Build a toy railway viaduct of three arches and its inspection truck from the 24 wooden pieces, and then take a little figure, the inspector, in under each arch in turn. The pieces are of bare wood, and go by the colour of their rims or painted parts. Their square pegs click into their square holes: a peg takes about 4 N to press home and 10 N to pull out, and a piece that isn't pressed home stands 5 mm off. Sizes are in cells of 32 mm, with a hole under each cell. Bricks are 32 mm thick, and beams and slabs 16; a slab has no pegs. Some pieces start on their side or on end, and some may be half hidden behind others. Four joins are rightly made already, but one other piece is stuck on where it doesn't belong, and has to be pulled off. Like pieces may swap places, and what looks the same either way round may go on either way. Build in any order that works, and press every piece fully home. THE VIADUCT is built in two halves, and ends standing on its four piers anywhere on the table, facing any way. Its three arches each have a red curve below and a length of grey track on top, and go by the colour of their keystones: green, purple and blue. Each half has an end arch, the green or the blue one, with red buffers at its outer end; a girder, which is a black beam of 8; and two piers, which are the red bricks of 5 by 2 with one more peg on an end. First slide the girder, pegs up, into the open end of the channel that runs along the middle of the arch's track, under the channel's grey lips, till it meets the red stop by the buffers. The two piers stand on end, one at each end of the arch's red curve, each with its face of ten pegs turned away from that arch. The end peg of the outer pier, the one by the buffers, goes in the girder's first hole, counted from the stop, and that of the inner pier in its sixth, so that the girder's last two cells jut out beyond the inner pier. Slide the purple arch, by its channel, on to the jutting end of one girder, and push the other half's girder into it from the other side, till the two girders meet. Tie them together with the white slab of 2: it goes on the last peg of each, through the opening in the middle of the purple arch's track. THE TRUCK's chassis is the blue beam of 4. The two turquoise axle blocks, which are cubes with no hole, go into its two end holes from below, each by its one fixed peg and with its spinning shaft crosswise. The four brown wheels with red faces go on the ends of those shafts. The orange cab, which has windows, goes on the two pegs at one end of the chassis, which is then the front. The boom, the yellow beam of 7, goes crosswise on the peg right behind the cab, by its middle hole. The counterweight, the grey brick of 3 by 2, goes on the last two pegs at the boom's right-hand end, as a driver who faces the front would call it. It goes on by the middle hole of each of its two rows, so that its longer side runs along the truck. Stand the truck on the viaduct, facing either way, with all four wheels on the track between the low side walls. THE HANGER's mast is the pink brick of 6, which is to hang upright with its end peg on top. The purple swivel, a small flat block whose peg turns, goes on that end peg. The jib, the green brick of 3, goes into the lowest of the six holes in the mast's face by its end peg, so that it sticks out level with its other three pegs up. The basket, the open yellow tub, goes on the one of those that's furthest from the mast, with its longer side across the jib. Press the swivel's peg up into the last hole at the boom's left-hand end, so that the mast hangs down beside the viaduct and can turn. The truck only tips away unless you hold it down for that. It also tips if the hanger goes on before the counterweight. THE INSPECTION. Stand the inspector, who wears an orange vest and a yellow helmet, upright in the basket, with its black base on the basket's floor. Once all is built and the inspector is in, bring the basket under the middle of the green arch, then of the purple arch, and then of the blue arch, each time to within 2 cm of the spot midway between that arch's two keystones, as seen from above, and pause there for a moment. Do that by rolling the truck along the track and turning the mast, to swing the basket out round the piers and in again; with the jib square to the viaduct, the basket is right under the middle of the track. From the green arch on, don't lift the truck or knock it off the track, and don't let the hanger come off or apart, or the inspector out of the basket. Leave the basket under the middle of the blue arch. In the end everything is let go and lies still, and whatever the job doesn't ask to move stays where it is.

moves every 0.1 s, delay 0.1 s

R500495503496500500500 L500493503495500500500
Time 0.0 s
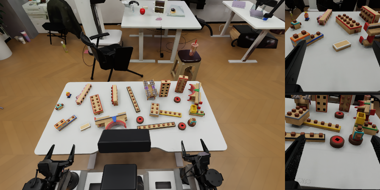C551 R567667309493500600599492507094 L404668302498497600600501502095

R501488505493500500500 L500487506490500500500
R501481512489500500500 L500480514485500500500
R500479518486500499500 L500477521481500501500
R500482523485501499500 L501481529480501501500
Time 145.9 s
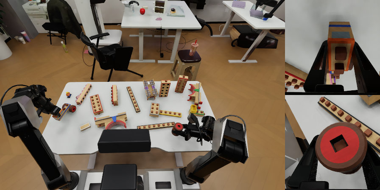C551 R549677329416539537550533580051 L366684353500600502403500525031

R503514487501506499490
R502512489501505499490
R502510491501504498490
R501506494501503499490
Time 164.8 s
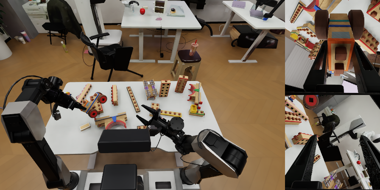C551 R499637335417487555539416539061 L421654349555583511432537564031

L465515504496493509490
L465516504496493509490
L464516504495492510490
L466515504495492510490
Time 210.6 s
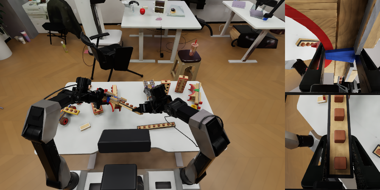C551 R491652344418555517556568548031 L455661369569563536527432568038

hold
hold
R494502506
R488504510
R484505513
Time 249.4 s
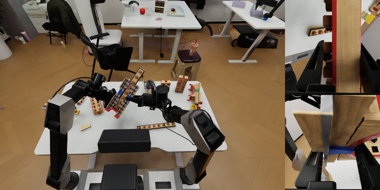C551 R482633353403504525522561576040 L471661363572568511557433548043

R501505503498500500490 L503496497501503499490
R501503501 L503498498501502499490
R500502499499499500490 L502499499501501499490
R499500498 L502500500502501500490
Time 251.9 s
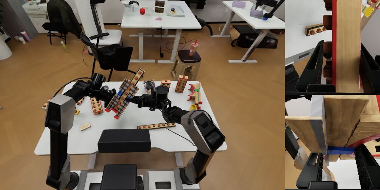C551 R482634352403505524522562576039 L472661363576564508556428541043

R511519522497509496490 L502492483488501501490
R511518522498509496490 L497492486492494507490
R511518521498509496490 L498486490503494504490
R510518520498508496490 L500483493510496500490
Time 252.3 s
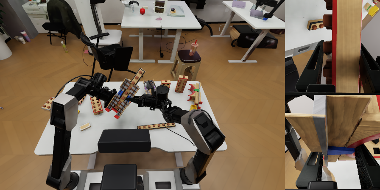C551 R482633353403505524522562575039 L472662362574568504558434548043

R507514515498506497490 L502489494506500497490
R505511513497506498490 L503493495501504497490
R505509512497505499490 L505496496499505496490
R504507509497503499490 L504496497498505496490
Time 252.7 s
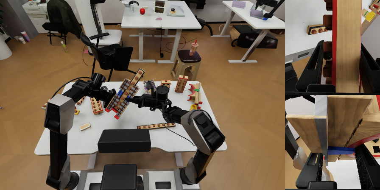C551 R482634352403504524521561576039 L471661363573567509557432546043

R503506508498503499490 L503496496498503498490
R502504507499502499490 L501497498
R501502504500501500490 L500498499500500499490
R500500502500500500490 L500499501
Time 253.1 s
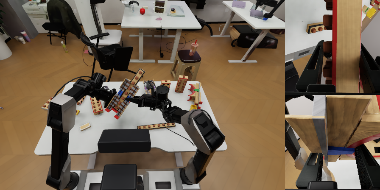C551 R482634352403504523521562576039 L472661363574567507557432545043

R500498500500499501490 L499500502501500500490
R500498500
hold
hold
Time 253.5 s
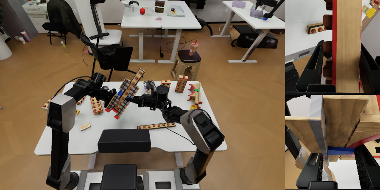C551 R482634352403504522520562576039 L472661363574567508557431544043

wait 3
R504507508499504498490 L501496496498500499490
R508514514498507496490 L502492490497500498490
R511519519496510494490 L503489486497501497490
R513525524495513493490 L503485483497502496490
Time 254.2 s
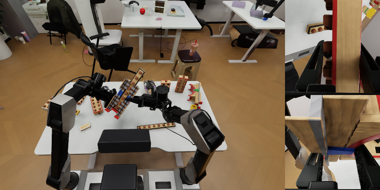C551 R482634352403504522520562576039 L472661363574567507557432545043

R517530529495515492490 L504480480497502495490
R520536535494518491490 L505477476497503494490
R520535534494517491490 L508476478499507491490
R520534533494515492490 L512474481501512487490
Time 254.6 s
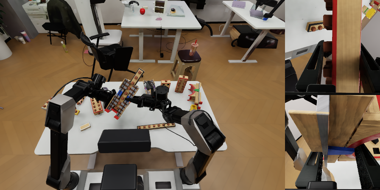C551 R482633352403505525523561576040 L472662362575566507555432548043

R521534533493515492490 L512477479495512489490
R520535533493515492490 L510481476489510493490
R520534533494514492490 L506482477491503499490
R520534532494514492490 L501482479494498503490
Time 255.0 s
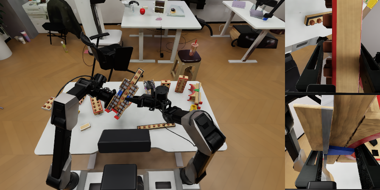C551 R482633353404506527525561575041 L473662361578562497555433550043

R518534530494513492490 L501478482503498501490
R517534529494512493490 L504475485510499497490
R513526521495508495490 L505481489507502497490
R509520516494506497490 L505487491503505497490
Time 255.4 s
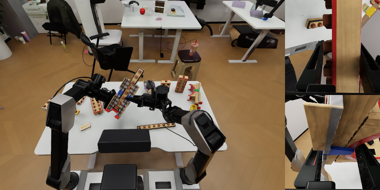C551 R482633353404505527524560576042 L471661361575566505555434551043

R507517513494505498490 L506491494502506497490
R505512509496503498490 L506493495501505497490
R504510508497502498490 L506492494501504497490
R503508505498501499490 L504494496501503497490
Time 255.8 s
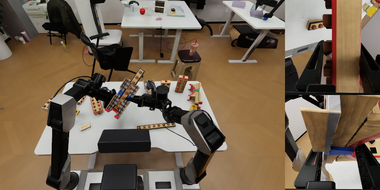C551 R482634353404505526524561575042 L471661362575566504556433548043

R501505503498500500490 L503495497501502498490
R501504502498499500490 L502496498
R500503500499499500490 L501497500502501499490
R499501499500499500490 L501498501502500500490
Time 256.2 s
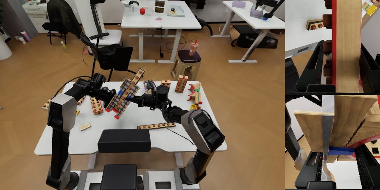C551 R482634353403505524522562575041 L472661362575566504557432547043

R499499497500498500490 L500499502
R498498496 L500500502
R498498497
R499499498
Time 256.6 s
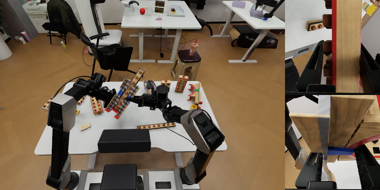C551 R482634353403504523521562575040 L472661362575566505557431546043

R499499498
R499500498
R499500498
R499500498
R499499498
R499500498
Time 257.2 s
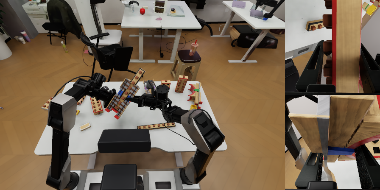C551 R482634353403505523521563575040 L472661362575565505557431546043

R499499498
R499499498
hold
hold
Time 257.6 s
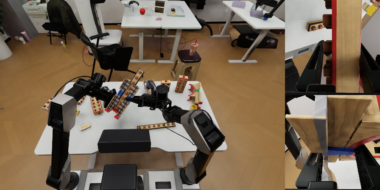C551 R482633352403505523521563575039 L472661362575566505557432546043

hold
hold
L500500499499500499490
R500500500 L500501499497501498490
R502502503499501499490 L501500497497502497490
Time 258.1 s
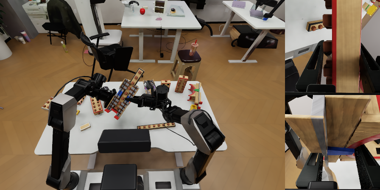C551 R482633352403505522520562575039 L472662362576565504557432546043

R503505505499502498490 L501498497
R502504505 L500497498
R503506506499503499490 L500496496
R504507508499504498490 L501494495499501498490
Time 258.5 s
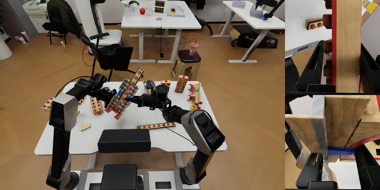C551 R482633352403506522521562575039 L473662362577564502556431546043

R505509510499505498490 L501493493498502498490
R505510512499506498490 L502493492498502498490
R505510511499505498490 L502494493
R505509511499505498490 L501494493
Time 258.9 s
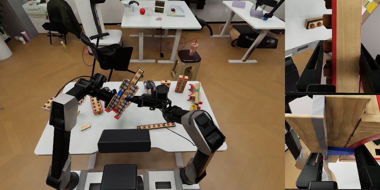C551 R482633352403505523522562575039 L473662362577564502556431546043

R505510511499505498490 L502494493
R505510511499505498490 L502494493
R505509511499505498490 L501494493
R505509511498505498490 L501494493
R505509511499505498490 L502494494
R506509511499505498490 L502494494
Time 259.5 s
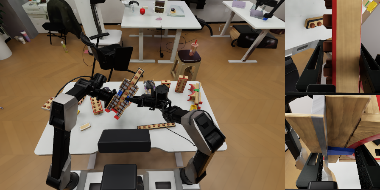C551 R482633352403505524522562575039 L473662361577564501556431547043

R506509511499504498490 L502495494
R505509511499504498490 L502495494
R505509511498505498490 L502495494
R506510511498505498490 L502495494
R506509511499505498490 L502495494
R505509511499505498490 L501495494
R505509512499505498490 L502495494
R506509512499505498490 L502494495
R506509511499505498490 L502494495
R507511514498506497490 L503492492500502497490
R508513517498507497490 L503490490500502497490
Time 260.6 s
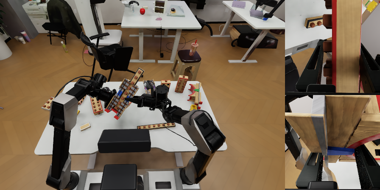C551 R482633352403506524522562575039 L473662361577563501556431547043

R509515519498508496490 L503487488500503496490
R511517521498510496490 L504484486500503495490
R511517522498510496490 L505485487500504495490
R512517524498510496490 L506486487500505496490
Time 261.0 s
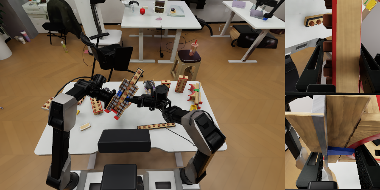C551 R481633351403506523522562575039 L473661360578562501555431547043

R512518524498510496490 L505487488500503497490
R512519524497510496490 L504488488500502498490
R510515519498508497490 L503490491501501499490
R508512515498506498490 L502493494
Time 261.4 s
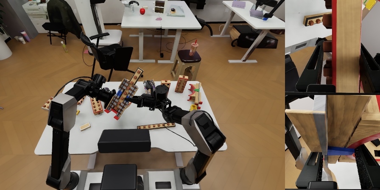C551 R481632351403505523522561576039 L473661360579562501554431547043

R506510513498504498490 L501494496501501500490
R505508511498503499490 L501496497
R505509510498503499490 L501496497
R504508508498503499490 L500498498501501500490
